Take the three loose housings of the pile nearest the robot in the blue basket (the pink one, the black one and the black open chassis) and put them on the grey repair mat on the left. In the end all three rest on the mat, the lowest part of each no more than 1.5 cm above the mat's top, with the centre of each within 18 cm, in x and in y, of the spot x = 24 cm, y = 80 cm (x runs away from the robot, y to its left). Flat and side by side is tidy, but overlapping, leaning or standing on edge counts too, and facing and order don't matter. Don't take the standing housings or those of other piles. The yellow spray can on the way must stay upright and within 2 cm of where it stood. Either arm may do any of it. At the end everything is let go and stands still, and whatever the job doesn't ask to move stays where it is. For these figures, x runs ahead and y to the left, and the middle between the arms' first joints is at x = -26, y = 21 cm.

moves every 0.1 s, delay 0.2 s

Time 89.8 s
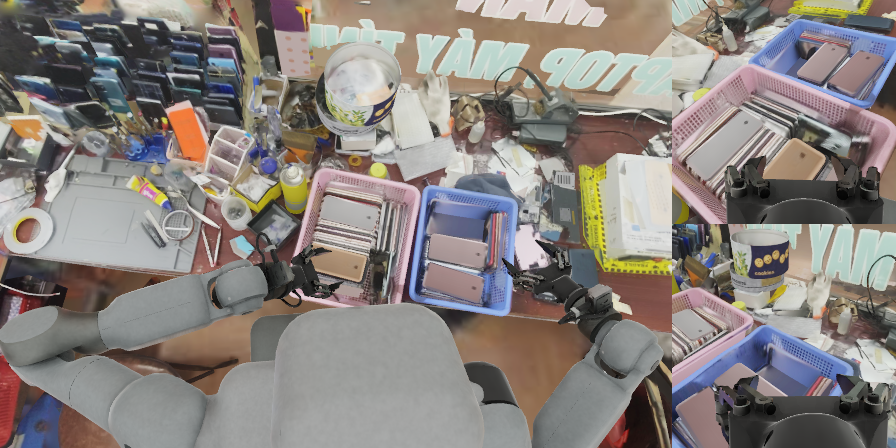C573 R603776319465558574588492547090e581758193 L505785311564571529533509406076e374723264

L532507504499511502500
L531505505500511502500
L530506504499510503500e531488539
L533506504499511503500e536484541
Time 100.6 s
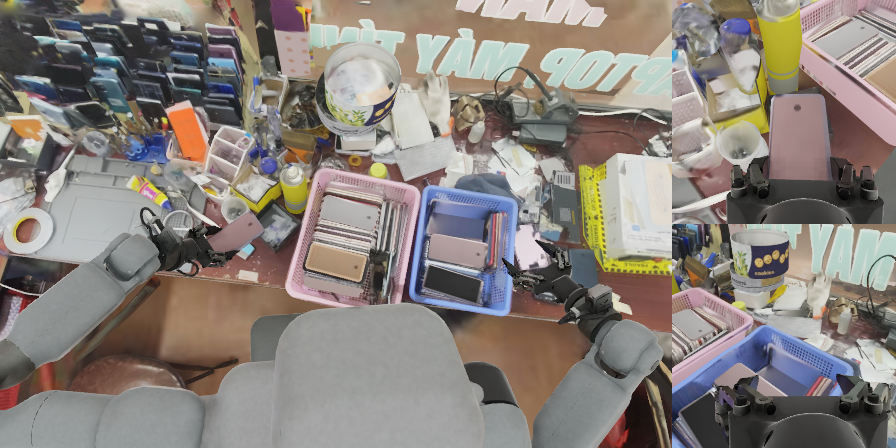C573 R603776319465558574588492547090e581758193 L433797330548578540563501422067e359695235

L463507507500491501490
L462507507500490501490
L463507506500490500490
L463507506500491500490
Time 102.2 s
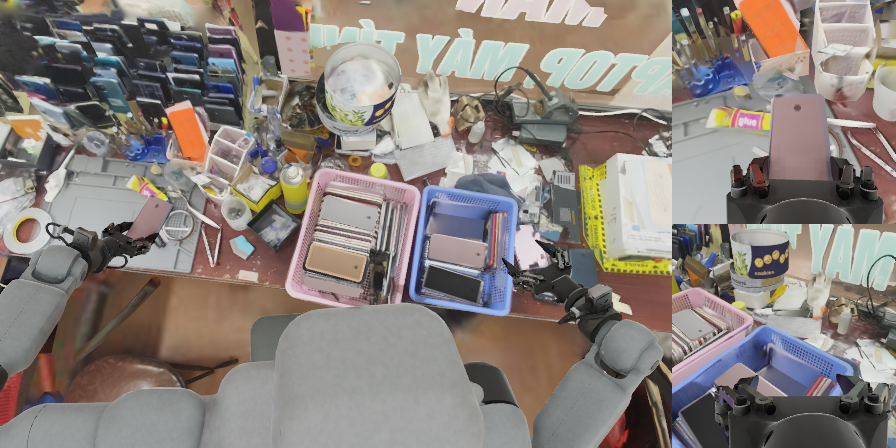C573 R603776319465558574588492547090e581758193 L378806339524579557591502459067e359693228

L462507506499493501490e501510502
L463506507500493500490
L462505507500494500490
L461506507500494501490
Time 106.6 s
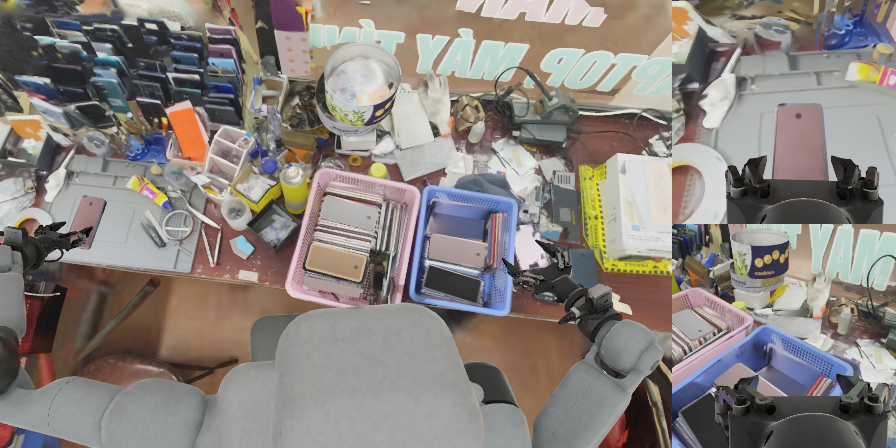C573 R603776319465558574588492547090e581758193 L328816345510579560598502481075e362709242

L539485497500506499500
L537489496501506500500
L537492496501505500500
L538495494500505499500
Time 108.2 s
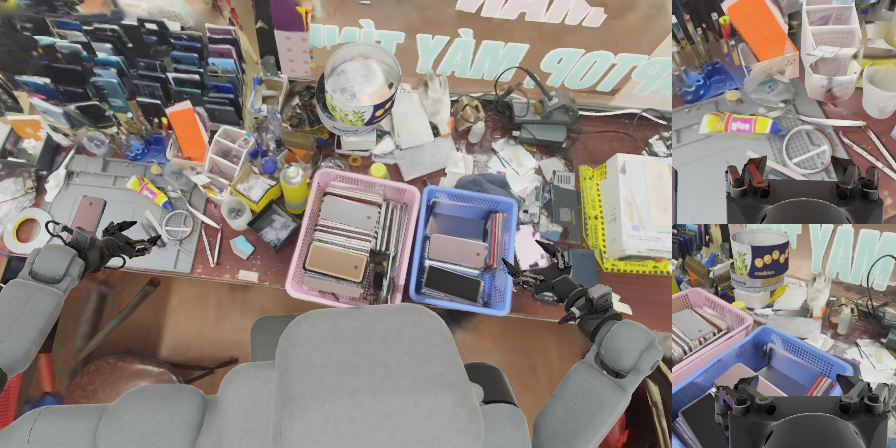C573 R603776319465558574588492547090e581758193 L385804338530578554586501450075e359694227

L536494494500508500500
L536494494501509500500
L537494494501508499500
L537494494500508499500
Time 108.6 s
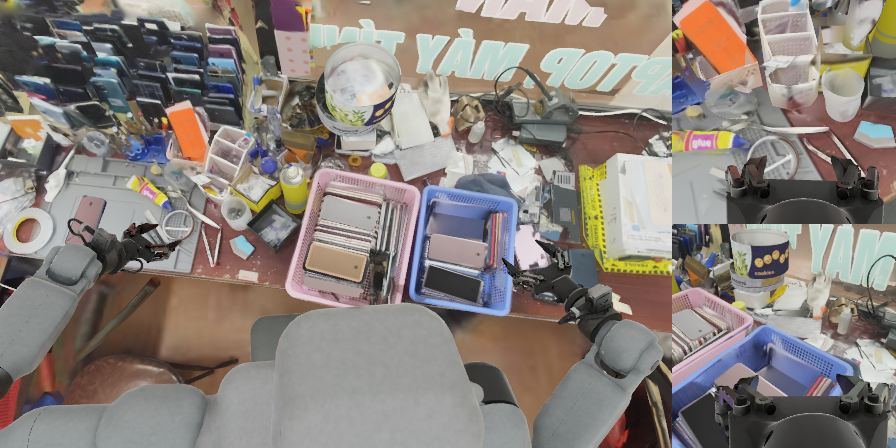C573 R603776319465558574588492547090e581758193 L399802335536578550580501440075e359694227

L538494494501509500500e501510501
L537494495501509499500e501511502
L538495493500509499500
L537495493500509499500
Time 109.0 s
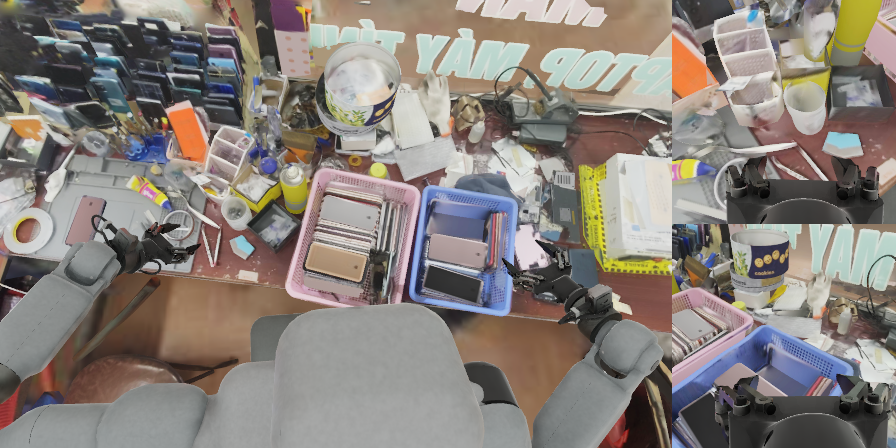C573 R603776319465558574588492547090e581758193 L413800332543578546573501431075e359696228

L538494493501509499500
L536494494501509499500
L538493494501509499500
L536493495501509499500
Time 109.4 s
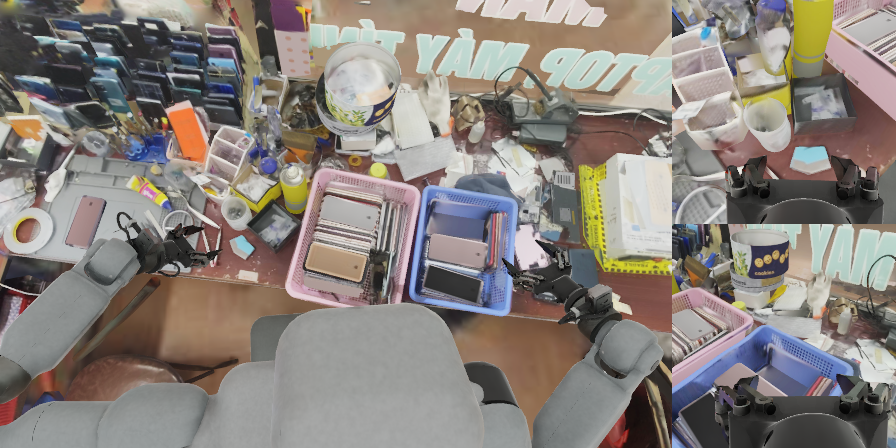C573 R603776319465558574588492547090e581758193 L425799330548578541565500424075e359699229

L537494495501509499500
L537494495500509500500
L537494493500509499500
L537494494501509499500
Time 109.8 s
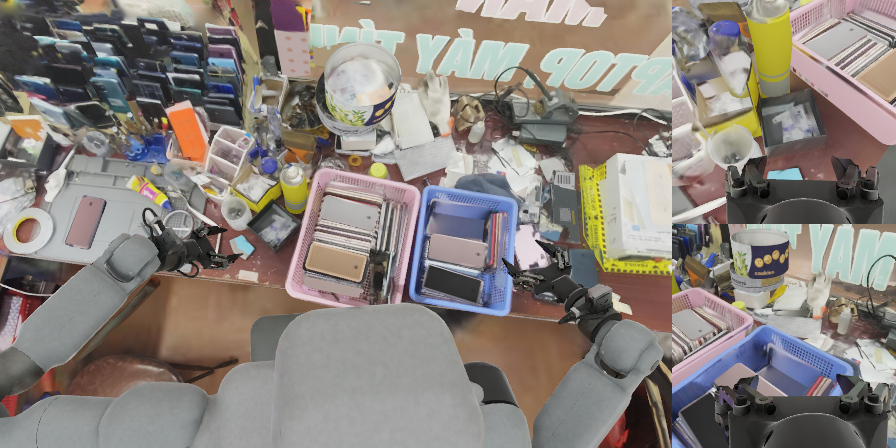C573 R603776319465558574588492547090e581758193 L442798327553578534554500416075e361705234

L536496493501510500500
L537495494501510499500
L536496494500509499500e508520514
L536496493500509499500e510521516
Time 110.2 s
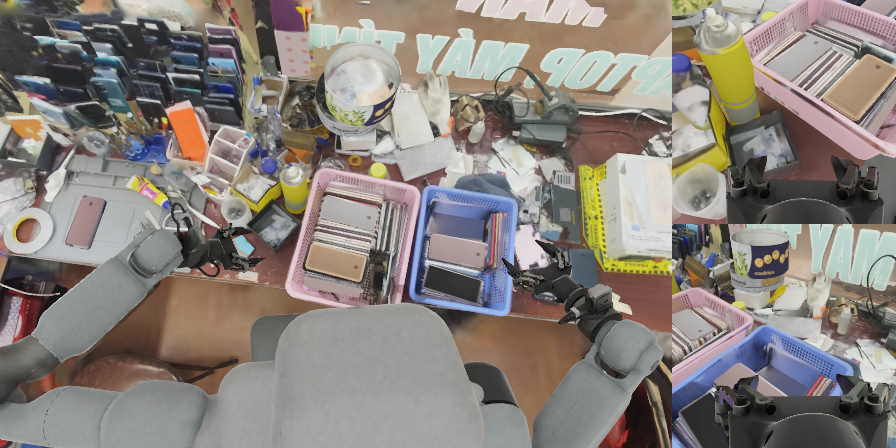C573 R603776319465558574588492547090e581758193 L456796325558577527542501409075e363711240

L536495494501508499500
L535496494501508500500
L537496494500509499500
L536497494500509499500
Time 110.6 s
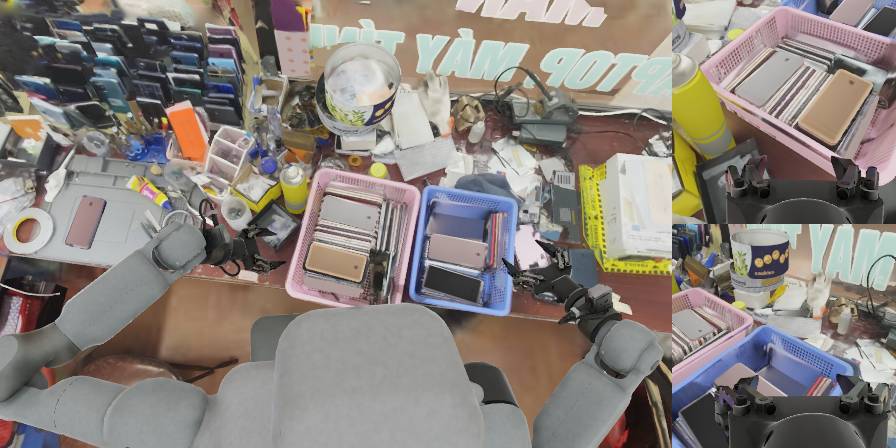C573 R603776319465558574588492547090e581758193 L470795323561577520531501405075e366718248

L534498495501508500500
L534498495501508500500
L534498495500509499500
L534499496500508500500
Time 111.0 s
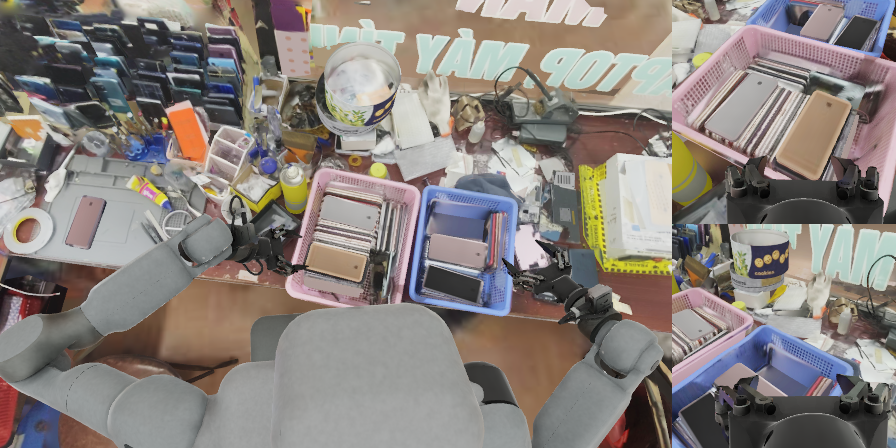C573 R603776319465558574588492547090e581758193 L485794321564576513518501402075e372725257

L534500496501508500500
L534499495500508499500e518503528
L533499496500507500500e519501529
L533499497501507501500
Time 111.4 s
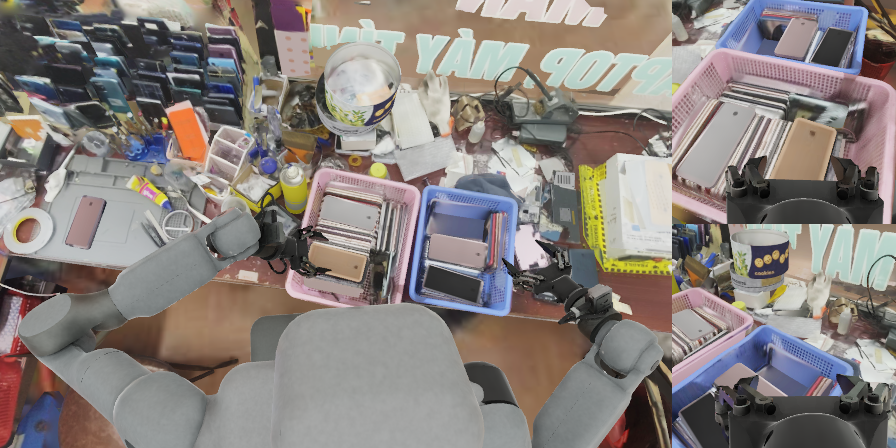C573 R603776319465558574588492547090e581758193 L500794318566575504506500400075e379729267

L533500496501507500500
L533500496500507500500
L534500496500507500500
L533500497501507500500
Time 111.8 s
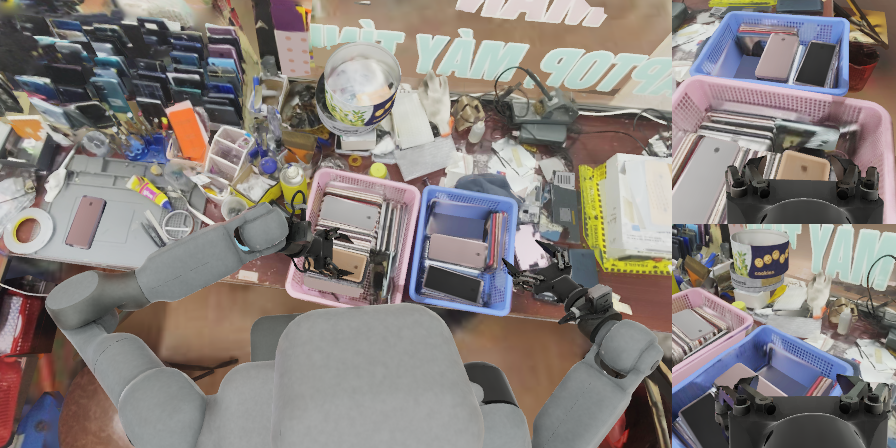C573 R603776319465558574588492547090e581758193 L514794317566575498496501400075e388731278

L532501497501506500500e526495526
L534500496500506500500e528493527
L532500497501506501500
L533501497501506500500
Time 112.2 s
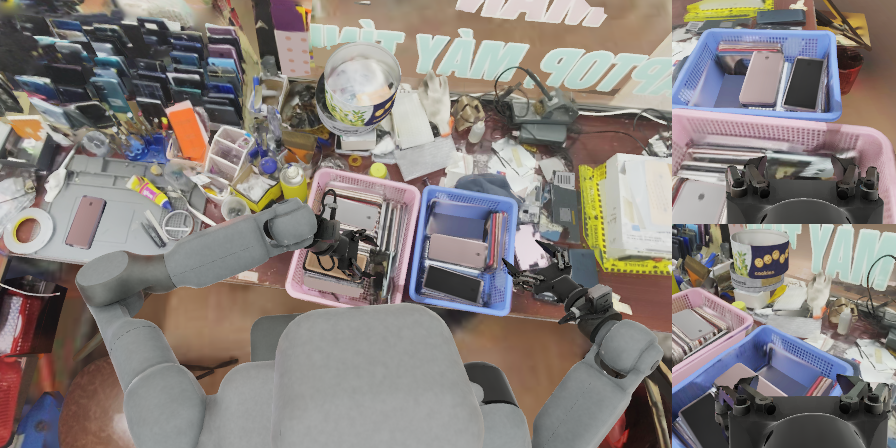C573 R603776319465558574588492547090e581758193 L527793315566575493488501401075e398732287

L534502496500506500500
L532502496500505500500
L532504496501504500500e531493518
L533507495501505501500e532492518
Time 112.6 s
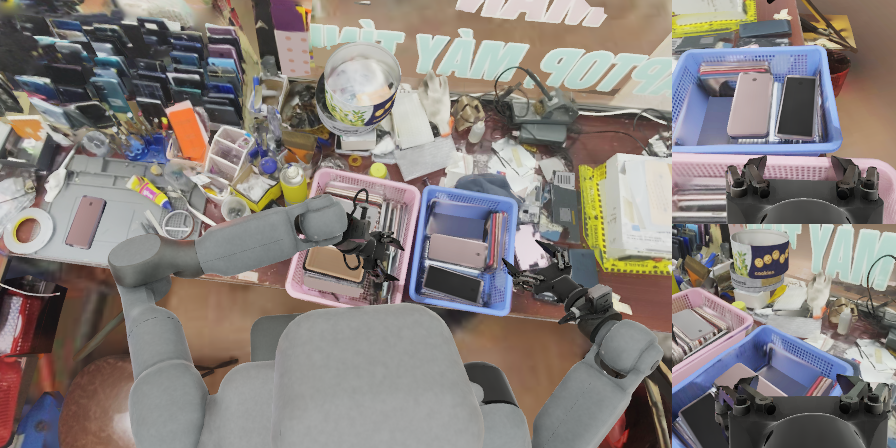C573 R603776319465558574588492547090e581758193 L543793313565575486478501402075e412732297

L531508495501505501500
L530510494500503500500
L529513493500502500500
L527513492500502501500e529498507
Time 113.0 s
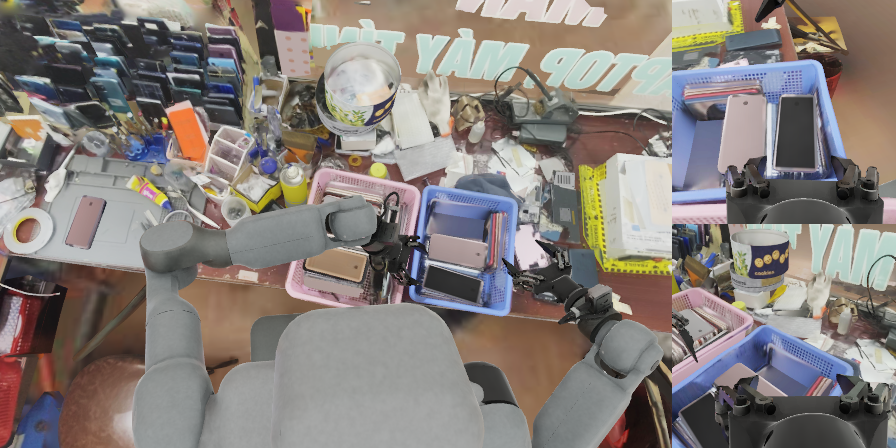C573 R603776319465558574588492547090e581758193 L556796310564575483472502404075e424731302

L517509496e519493508
L512507500
L512508500
L514507496
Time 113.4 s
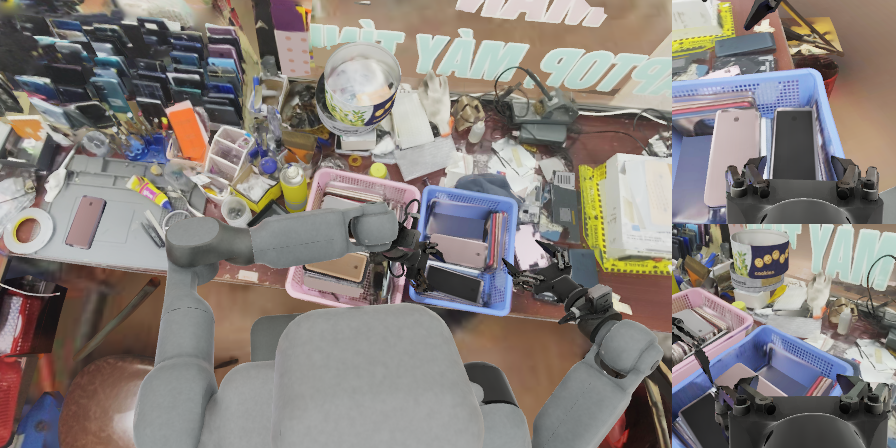C573 R603776319465558574588492547090e581758193 L564799308564575481470501405075e433732304

L511506497
L507505499e508493504
L505504500e506491506
L504504501
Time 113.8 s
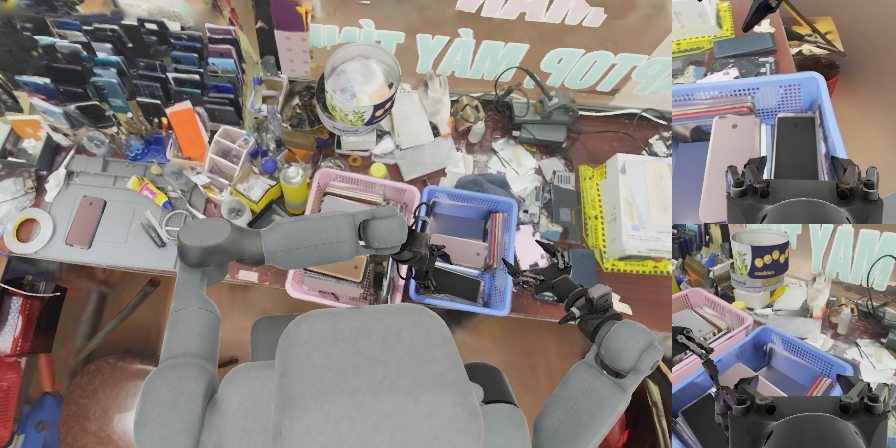C573 R603776319465558574588492547090e581758193 L569801306564575481470501404075e437732304

L506503500
L506503499
L506503499
L504503499e505493504
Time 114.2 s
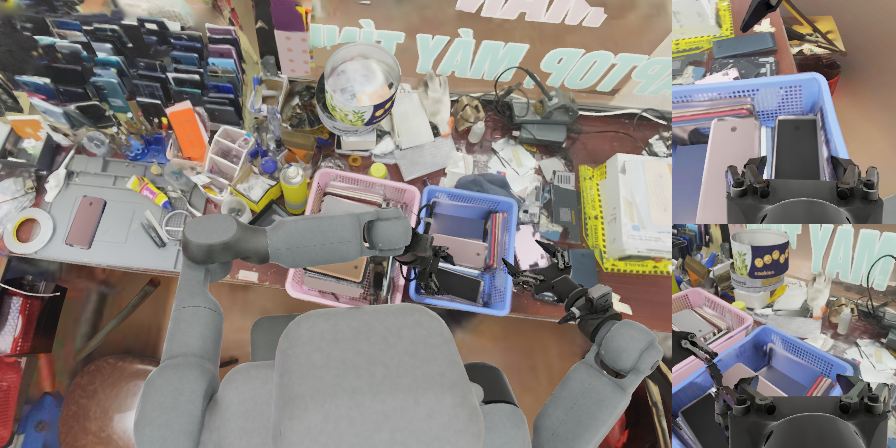C573 R603776319465558574588492547090e581758193 L571803306563575482470502404075e440730306

L502501500e503493504
L499501503
L500500503
L500500502
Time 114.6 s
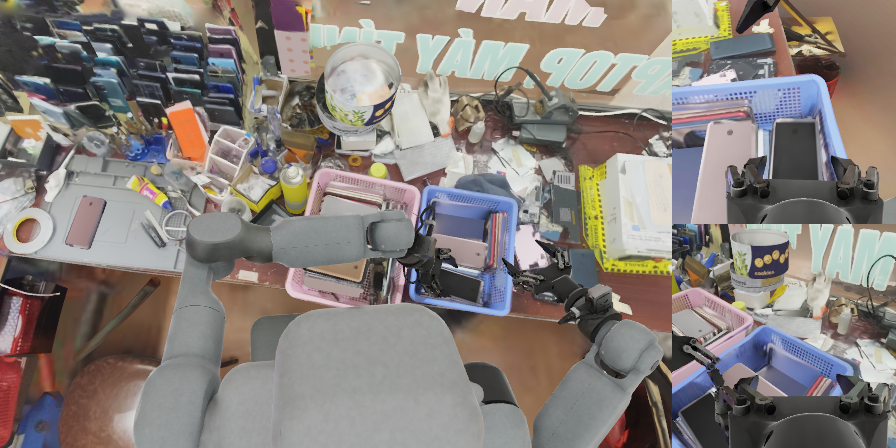C573 R603776319465558574588492547090e581758193 L572803305563575481470501404075e441730306

L501500502
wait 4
L502503501
L503506500500501499500
L502509499
L500512498
L500511498
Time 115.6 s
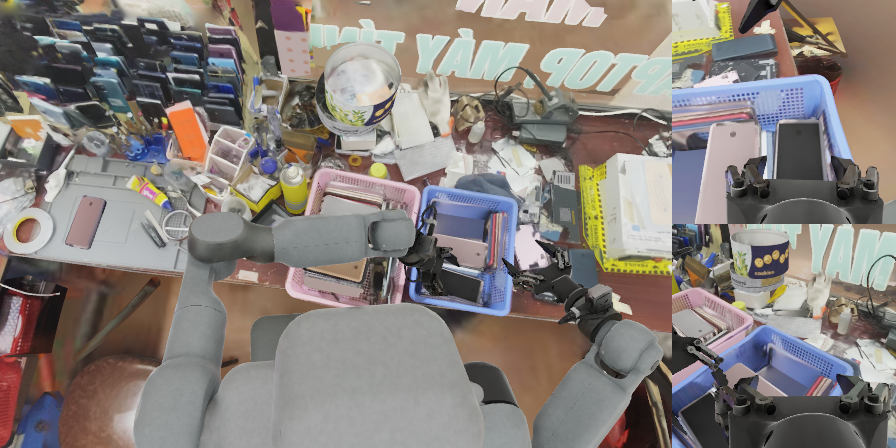C573 R603776319465558574588492547090e581758193 L573805306564574481470502405075e442730306

L500511499e504499501
L500511500e504501499
L499510501
L500510499
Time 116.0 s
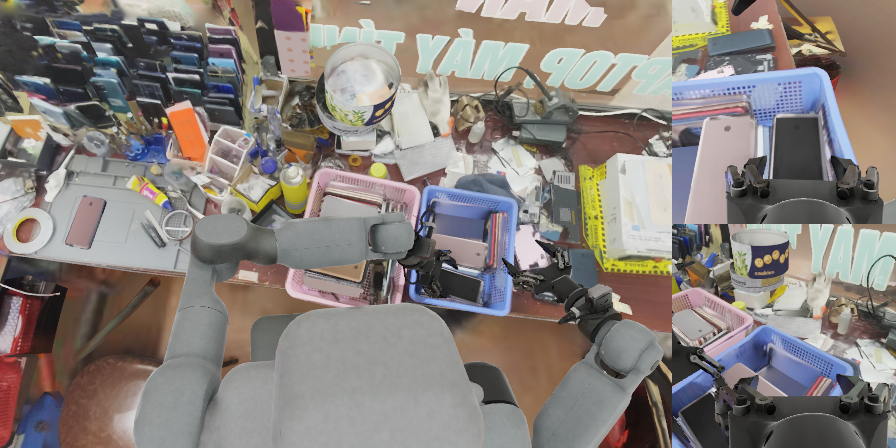C573 R603776319465558574588492547090e581758193 L574810306564575481470502405075e443731305

L500510498
L501508498
L501505500e501512493
L501502499500500500460
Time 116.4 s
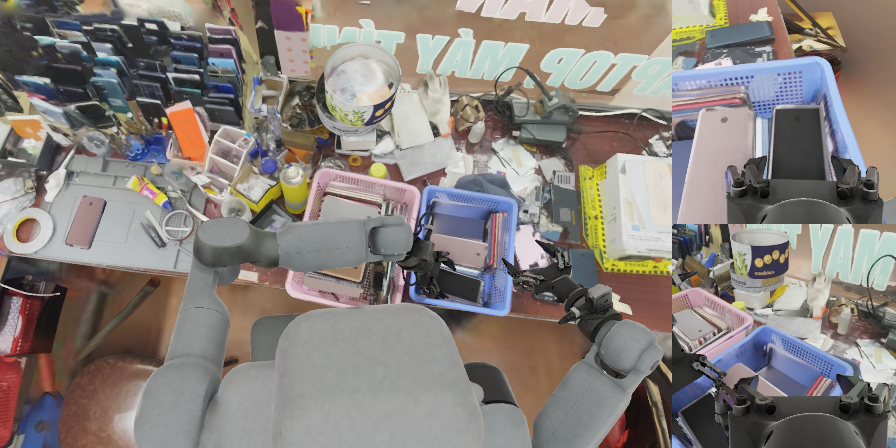C573 R603776319465558574588492547090e581758193 L573813306564575481469502405075e444734304

L499501499500500501460
L498502500500500501460
L499502499500500500460
L499502499499500500460
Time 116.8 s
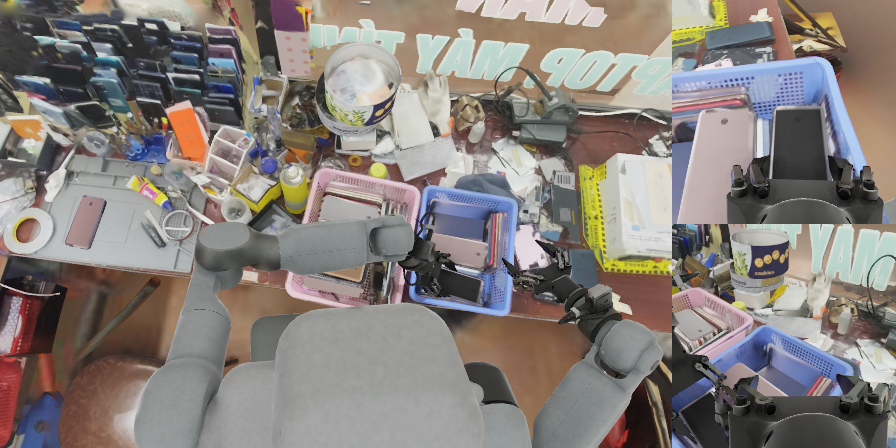C573 R603776319465558574588492547090e581758193 L574813306564575481469503405067e444736303

L498495499
L498488500
L497475501
L497464501
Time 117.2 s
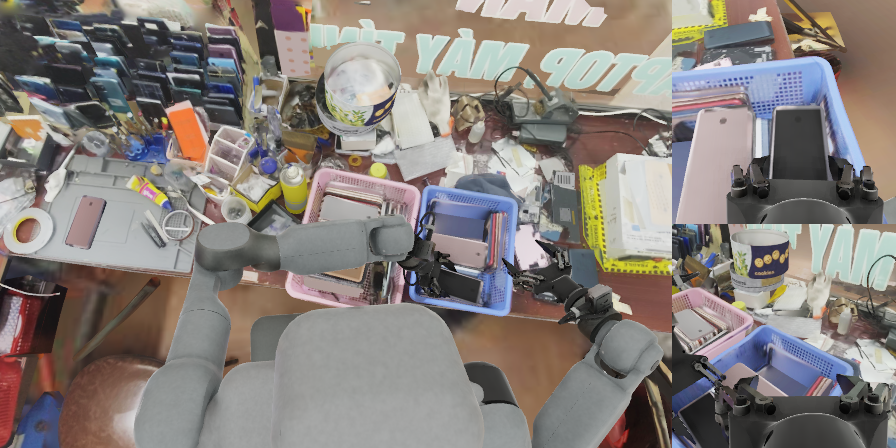C573 R603776319465558574588492547090e581758193 L573812305563575481469502405067e443735303

L490462504
L484465505
L489480504
L498492500e496491504
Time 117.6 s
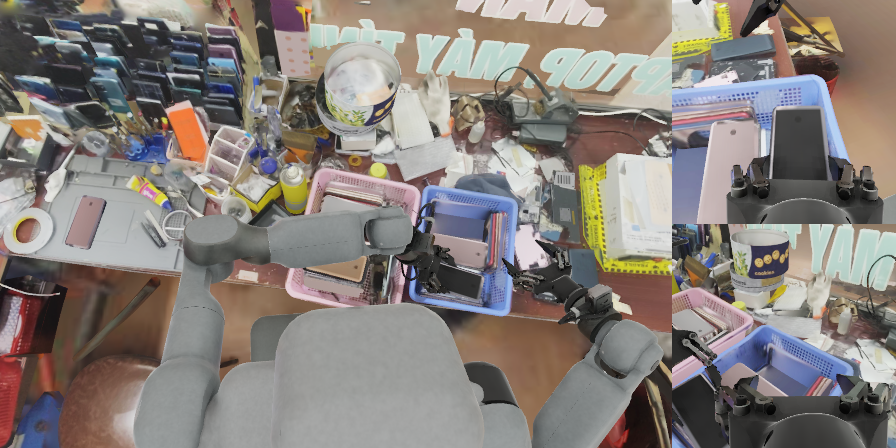C573 R603776319465558574588492547090e581758193 L569799307563575481470501405067e439730306

L500498497e500494503
hold
hold
hold
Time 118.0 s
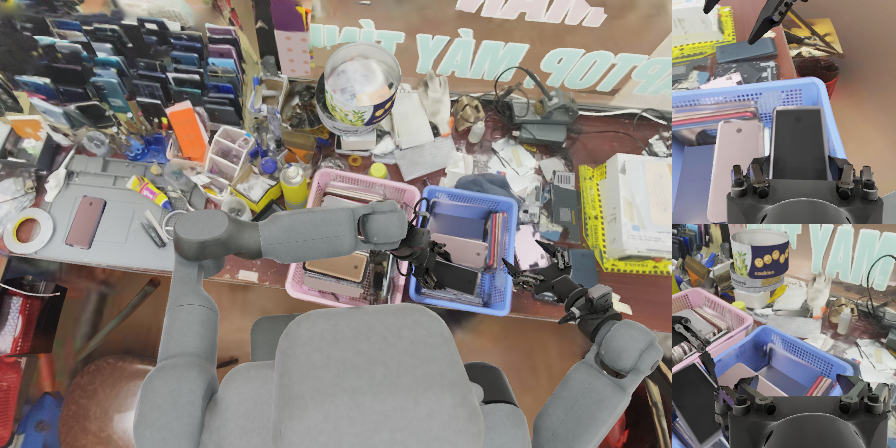C573 R603776319465558574588492547090e581758193 L568797308563575481469502405067e437728307

hold
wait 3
L489500502
L478500504
L468500507500498501490
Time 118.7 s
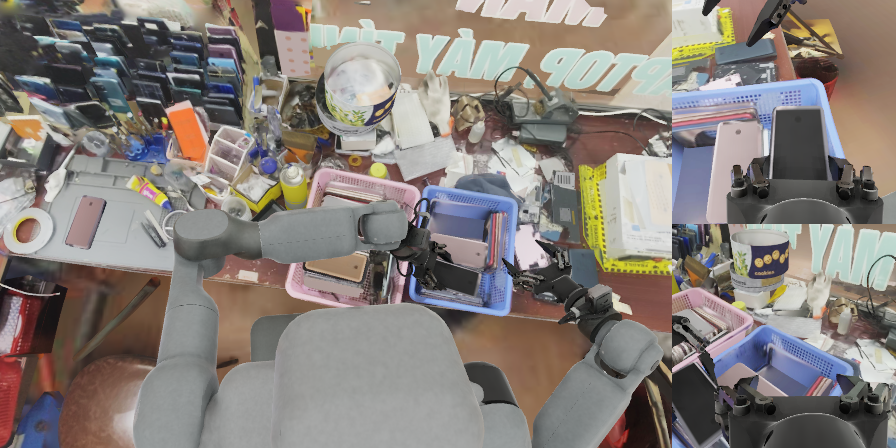C573 R603776319465558574588492547090e581758193 L567796307564574481469502405067e434727307

L466499506500496501490
L467498505500496500490e467489497
L468497505500496499490e466487496
L465498506501495500490
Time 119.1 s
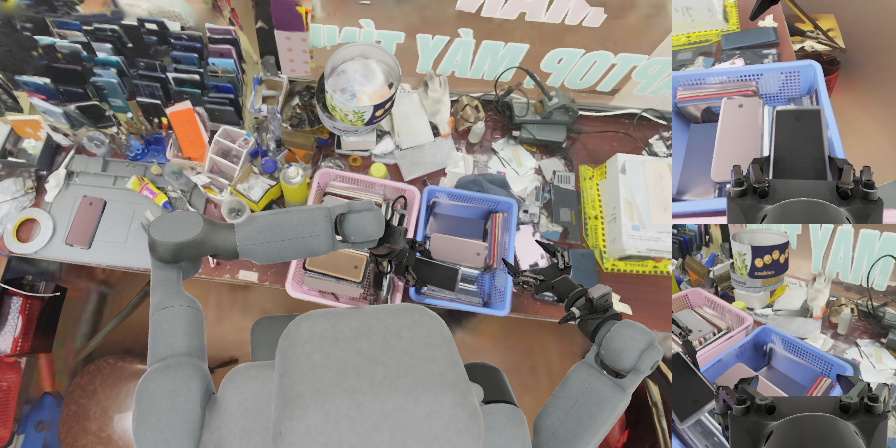C573 R603776319465558574588492547090e581758193 L555797309564575483473501404067e424726305

L466499505500495500490
L467498504500495500490
L467498505500494500490e467488489
L467498505500493500490e469486489
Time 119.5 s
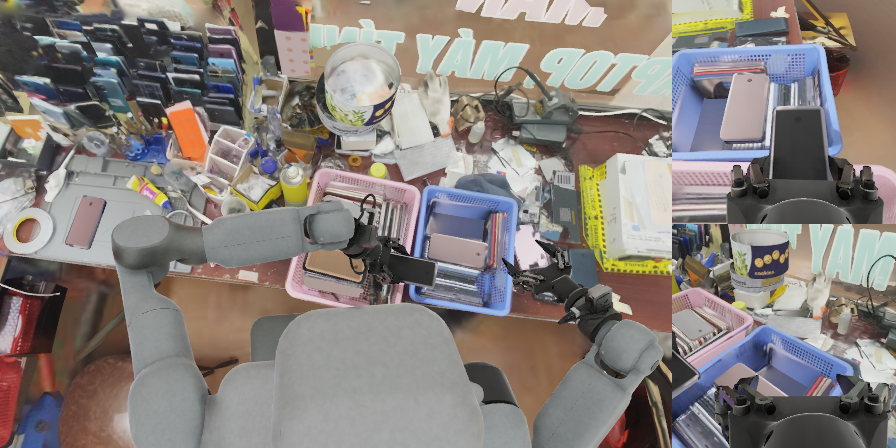C573 R603776319465558574588492547090e581758193 L539796312565575489481502402067e408721301

L466498506500493500490
L465498505500493500490
L467499505500493500490
L468498504500493500490
